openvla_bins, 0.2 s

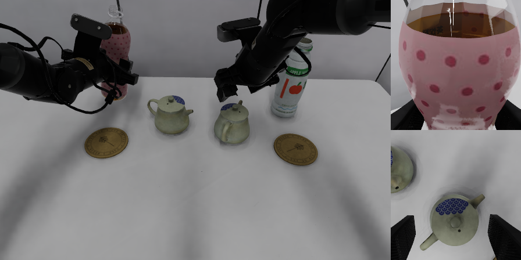R 87 -83 552, -22 35 91, 91 -27 33, 69. L -185 -160 612, 19 -40 90, 94 35 -5, 61. Camera 442, 2 -73 -68

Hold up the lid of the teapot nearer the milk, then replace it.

128 128 128 128 128 128 180 128 128 128 128 128 128 89
